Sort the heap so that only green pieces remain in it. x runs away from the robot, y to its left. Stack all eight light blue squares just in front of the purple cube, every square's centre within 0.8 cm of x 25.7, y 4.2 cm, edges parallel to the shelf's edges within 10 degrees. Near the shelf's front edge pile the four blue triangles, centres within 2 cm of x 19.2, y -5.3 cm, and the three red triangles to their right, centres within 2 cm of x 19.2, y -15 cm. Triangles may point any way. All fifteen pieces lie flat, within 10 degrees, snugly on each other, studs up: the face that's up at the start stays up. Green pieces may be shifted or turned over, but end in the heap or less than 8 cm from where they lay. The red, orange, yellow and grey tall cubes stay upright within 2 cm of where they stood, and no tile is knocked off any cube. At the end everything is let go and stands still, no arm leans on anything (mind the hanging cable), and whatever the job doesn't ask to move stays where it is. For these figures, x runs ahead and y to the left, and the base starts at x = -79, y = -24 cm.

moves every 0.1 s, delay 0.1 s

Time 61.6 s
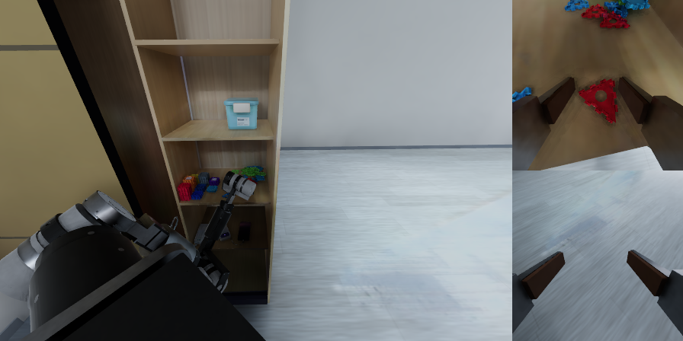C529 R695701279549567556575500434074e606664171 L482643448512573568598500482049e447653349 E540529

hold
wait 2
L500496500
L500492500
L500491500
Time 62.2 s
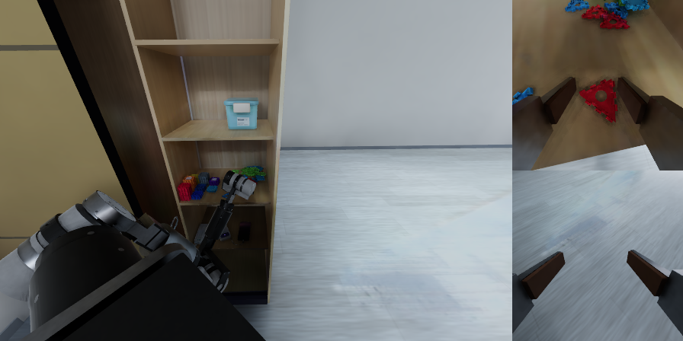C529 R695701279549567556575500434074e606664171 L482642448512573567598500483048e447652351 E540529

L500492500
L504492516500508499500
L508493532500515498500e492488524
L507494539500518497505e487485530
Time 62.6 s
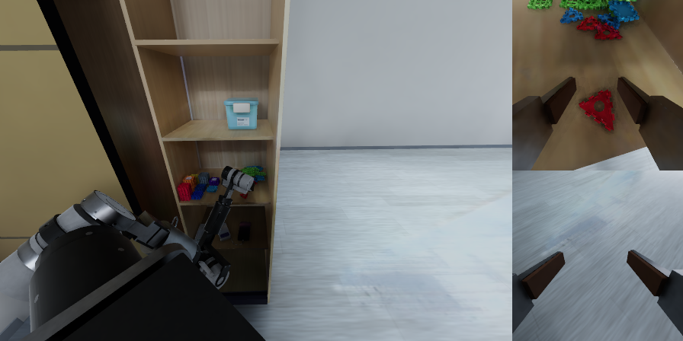C529 R695701279549567556575500434074e606664171 L483639452519573566596499473047e446649356 E540529

L509495542499520496505
L507495544498520497505
L507495543498520497500
L506496539499518497500
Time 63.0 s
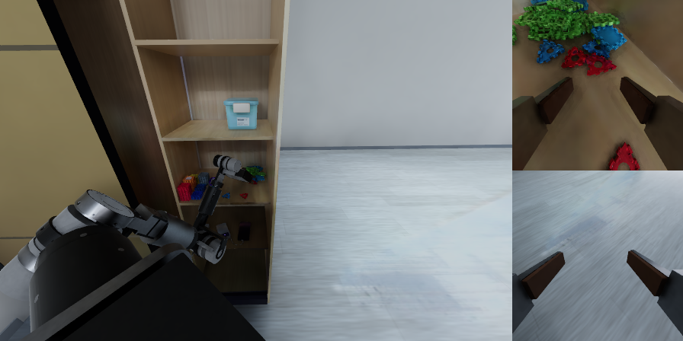C529 R695701279549567556575500434074e606664171 L488638471542573554583493445055e439641371 E540529

L506497535499516498500
L503499522499509499500
L500501511499504499500
L501501505
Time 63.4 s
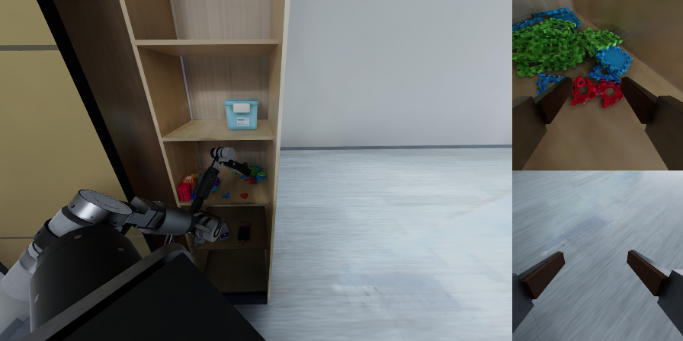C529 R695701279549567556575500434074e606664171 L491638483554572544570490430055e433632382 E540529

hold
hold
hold
L500502501501500501500
L500506503502500502500
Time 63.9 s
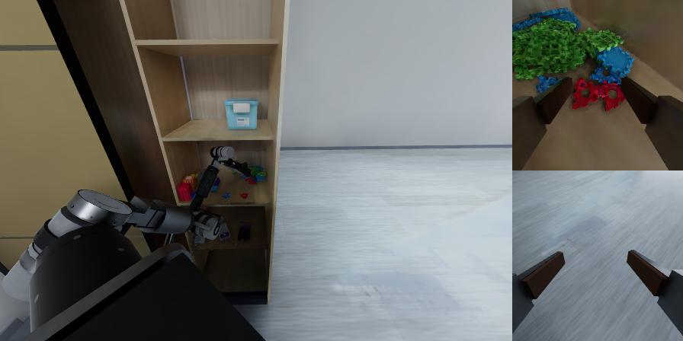C529 R695701279549567556575500434074e606664171 L491638484554572543569490429055e432631383 E540529

L500508502
L500508501501500501500
L500506501
L500505500
